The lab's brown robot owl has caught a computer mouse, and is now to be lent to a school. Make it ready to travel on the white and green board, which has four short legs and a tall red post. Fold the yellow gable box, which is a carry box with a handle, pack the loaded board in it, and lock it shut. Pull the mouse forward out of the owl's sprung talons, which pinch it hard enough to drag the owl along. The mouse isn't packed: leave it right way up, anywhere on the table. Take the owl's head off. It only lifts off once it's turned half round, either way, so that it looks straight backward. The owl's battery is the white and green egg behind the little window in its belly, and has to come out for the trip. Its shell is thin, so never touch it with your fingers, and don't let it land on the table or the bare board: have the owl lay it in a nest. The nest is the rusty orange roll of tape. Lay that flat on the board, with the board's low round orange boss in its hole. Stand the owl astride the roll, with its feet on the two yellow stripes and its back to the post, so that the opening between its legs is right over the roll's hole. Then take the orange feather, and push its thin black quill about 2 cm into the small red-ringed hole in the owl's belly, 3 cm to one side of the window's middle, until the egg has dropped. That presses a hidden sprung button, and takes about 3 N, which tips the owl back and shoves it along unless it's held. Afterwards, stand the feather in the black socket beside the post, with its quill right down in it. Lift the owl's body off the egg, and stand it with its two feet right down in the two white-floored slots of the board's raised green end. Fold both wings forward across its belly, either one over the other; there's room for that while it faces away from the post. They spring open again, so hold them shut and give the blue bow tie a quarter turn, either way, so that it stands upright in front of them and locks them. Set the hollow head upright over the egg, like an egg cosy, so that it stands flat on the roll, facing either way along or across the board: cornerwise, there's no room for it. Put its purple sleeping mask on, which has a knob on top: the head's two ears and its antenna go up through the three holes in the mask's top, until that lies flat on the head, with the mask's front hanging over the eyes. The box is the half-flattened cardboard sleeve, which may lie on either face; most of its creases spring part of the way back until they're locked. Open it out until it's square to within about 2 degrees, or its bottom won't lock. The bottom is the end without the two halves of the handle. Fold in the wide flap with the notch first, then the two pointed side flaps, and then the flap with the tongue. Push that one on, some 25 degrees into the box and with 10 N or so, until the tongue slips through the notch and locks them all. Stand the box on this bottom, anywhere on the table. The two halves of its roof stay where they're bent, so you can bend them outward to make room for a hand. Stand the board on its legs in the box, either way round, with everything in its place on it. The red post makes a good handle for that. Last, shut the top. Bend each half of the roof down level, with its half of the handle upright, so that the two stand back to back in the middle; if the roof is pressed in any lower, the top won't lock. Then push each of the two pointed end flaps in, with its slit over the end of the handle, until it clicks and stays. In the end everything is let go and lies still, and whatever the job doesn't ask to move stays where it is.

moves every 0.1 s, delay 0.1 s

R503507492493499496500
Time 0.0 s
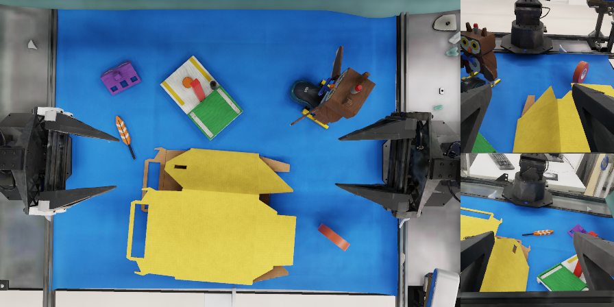C589 R547609246401509504503484599064 L459606250600507499499495400065

R505514485486497492500
R507518479483496488500
R508519477482496486500
R508518477483497486493
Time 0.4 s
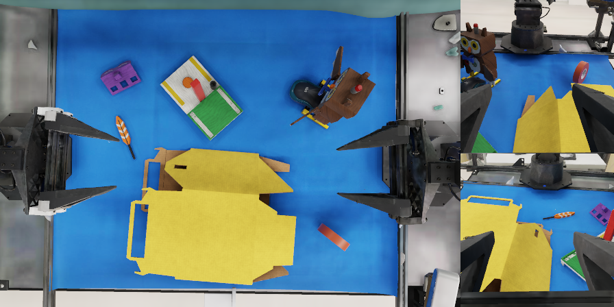C589 R549614242402520498498499600064 L459606250600507499499495400065

R508515478484497486493
R507512478486498486494
R506511478487498485500
R506511478489498484500
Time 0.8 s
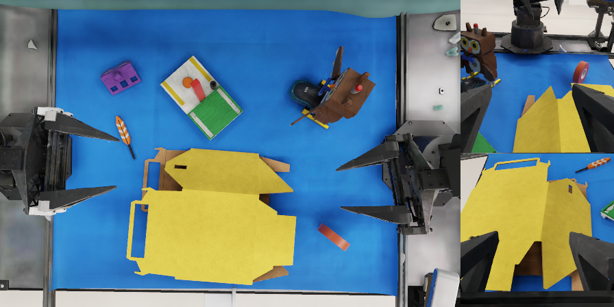C589 R553621234408538489498522597057 L459606250600507499499495400065

R506512479489498483500
R506512479490499481495
R506511480490501481495
R506511479491501480494
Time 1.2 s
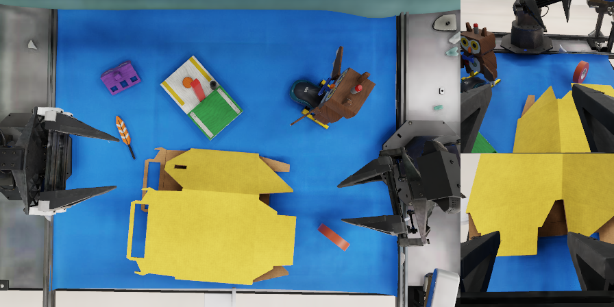C589 R556627228419556482504536593054 L459606250600507499499495400065

R506512479492502480500
R505511480494503480500
R506511479495503480500
R505510480497503480500
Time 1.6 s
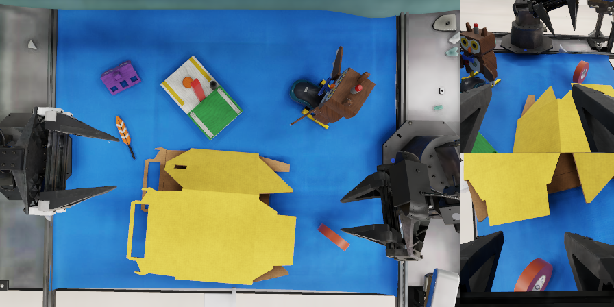C589 R558632221436574478518542589049 L459606250600507499499495400065

R506511481499504479500
R505511481500505480500
R505511481501505480500
R506511481503506480500
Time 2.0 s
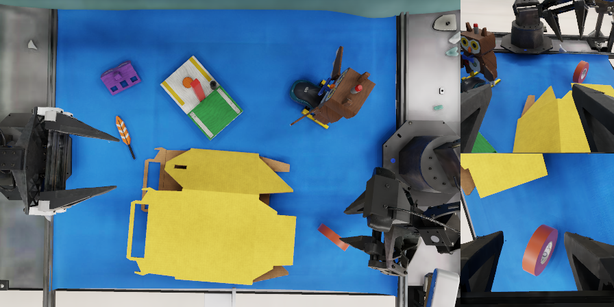C589 R561638215457588480534536587049 L459606250600507499499495400065

R505510481504506480500
R506510480505506481500
R506510481506507482500
R506510481508508483500
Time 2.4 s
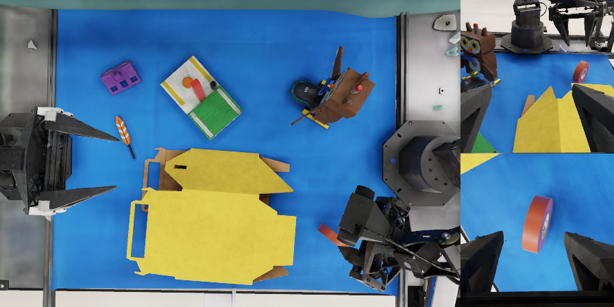C589 R563644208480597488549521584049 L459606250600507499499495400065

R505509483508507484500
R503505488506504489500
R500504492504502494500
R499505494502502497500
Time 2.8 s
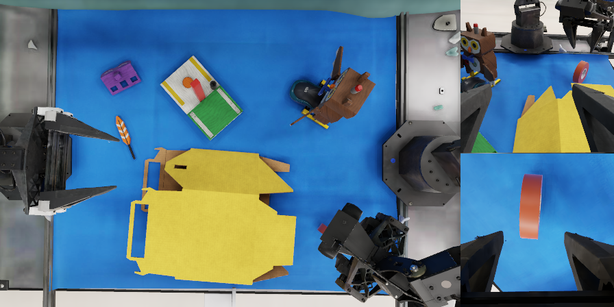C589 R565648203498600497558503581049 L459606250600507499499495400065

R499505495
R498504496501501500500
R498504496501501500500
R499504497501501499500
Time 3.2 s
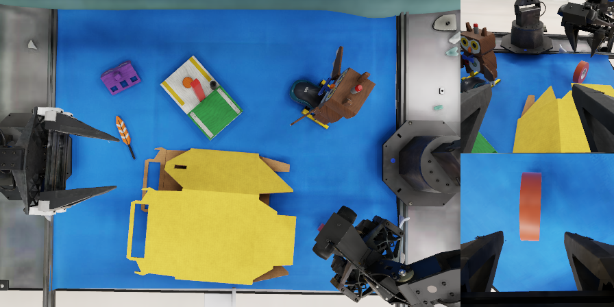C589 R565652202502600500560499580049 L459606250600507499499495400065

R499504497
R499502497501501500500
R499500497
R499497498
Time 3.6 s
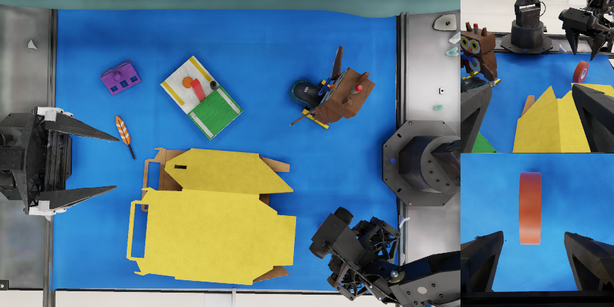C589 R565654202504600501561497579049 L459606250600507499499495400065

R498495499
R497495499
R497495499
R498496499
R497495499
R498495499
R498495499
R498495499
R497495499
R497495499
R498495499
R498504498
R499512498500501501500
R500514498
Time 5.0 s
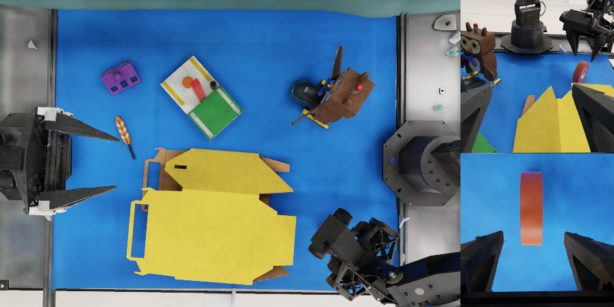C589 R565656201504600501561497579049 L459606250600507499499495400065

R501514500
R502512500
R501509500
R502506501
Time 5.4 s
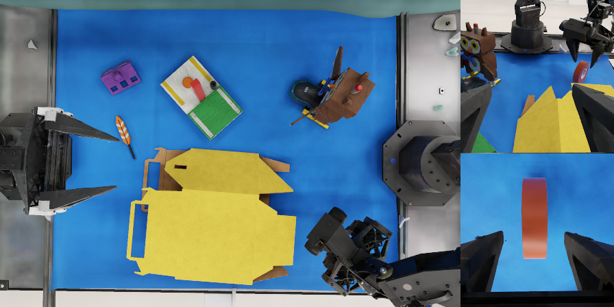C589 R564661200504600501562497578049 L459606250600507499499495400065

R501505501
R501505501
R501506501
R501506501
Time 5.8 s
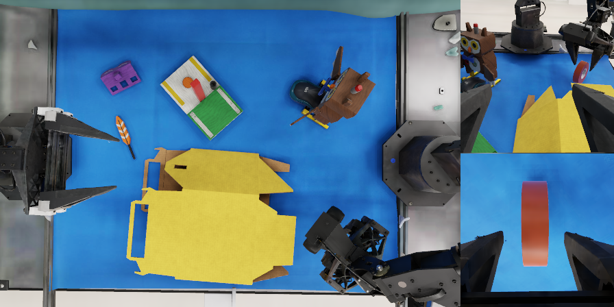C589 R564664200504600501562497578049 L459606250600507499499495400065

R501504501
hold
hold
R502498501
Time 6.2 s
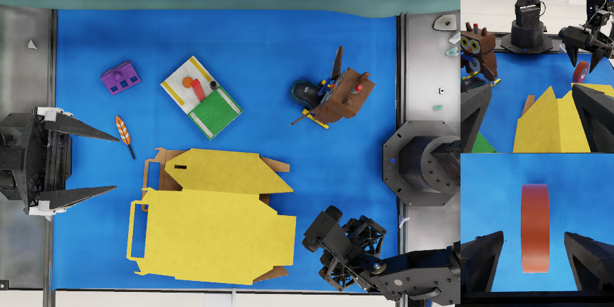C589 R564665200504600501562497578049 L459606250600507499499495400065

R502498501
R501498500
R500497500
R501498501
R500497500
R501498501
R500497500
R500497500
R500497500
R500497500500500501460 L505502498493500504500
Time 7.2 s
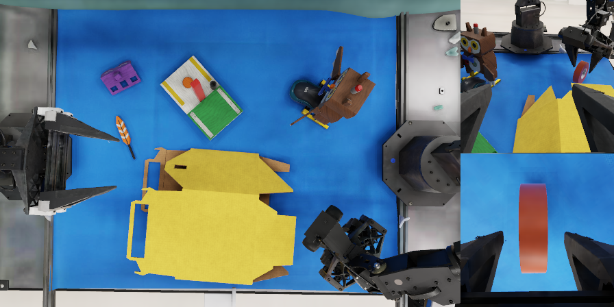C589 R565666201504600501562496578049 L459606250600507499499495400065

R500497500500500501460 L510504497486500508500
R500483500500500501465 L514503496481500510495
R500468500500500501481 L515501495480499510495
R493458503496503503481 L515500496481498510495
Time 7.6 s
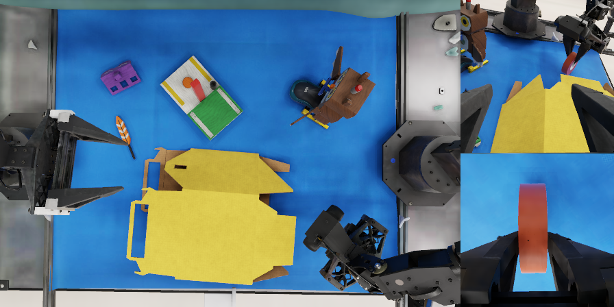C589 R565664201505600502562495578020 L462609249598517498501478402062

R486454506493506505481 L515499496481498510500
R486467507494505505490 L511497497488499506500
R479474513492509507490 L511498497487498507500
R472478517489512509490 L513499496485496508500
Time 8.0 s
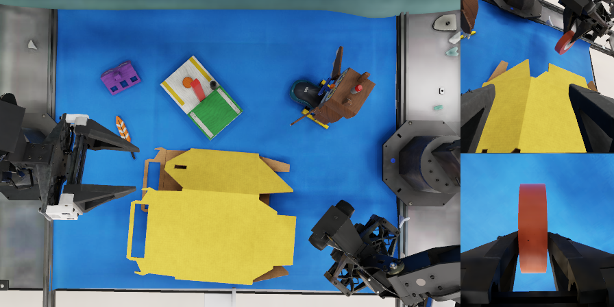C589 R563653203503600497566501575020 L466611249596528496508460409059

R465476523487516512490 L515499496482495509494
R464476526487517512490 L515499496483494510494
R476483518491511509490 L511496497490496506500
R476484518492510509490 L510496497492495506500
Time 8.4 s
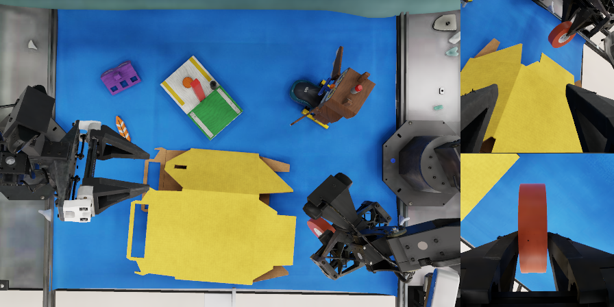C589 R553647210490598484577518561020 L470614248592540495520442421054

R474482520492510511490 L511497497490494506500
R476483519493510510490 L510496497493495505500
R475482522494510511490 L511496498493495505495
R472480522494510512490 L512496497491494505495
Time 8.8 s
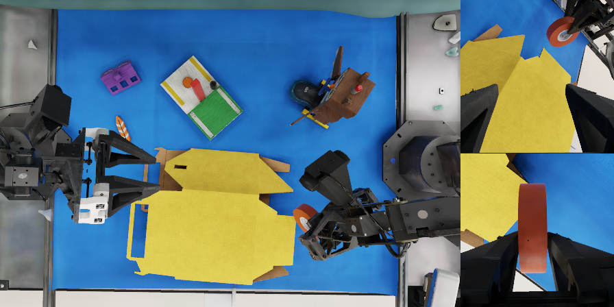C589 R545643216479595477581530550020 L473616247588547496532435431053

R473480521494509512490 L511495497491494505500
R470479524494510512490 L511495497491493505500
R467475524495509514490 L511495497491492504500
R466474525495510514490 L511495497492493504500
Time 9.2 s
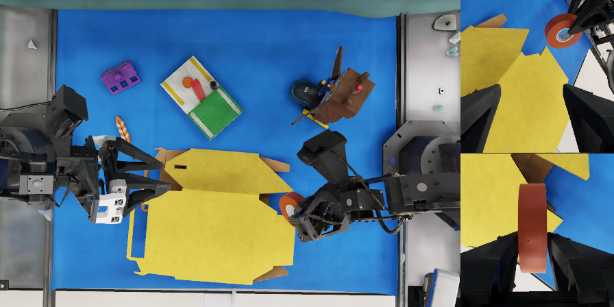C589 R537639223466590474582542539020 L476617246584554498544430444050

R464473526496510515490 L511494497492493504495
R464474526497509514490 L511494498492491504495
R463473527497509515490 L511494498492490504500
R463474528498508515490 L511495498492491504500
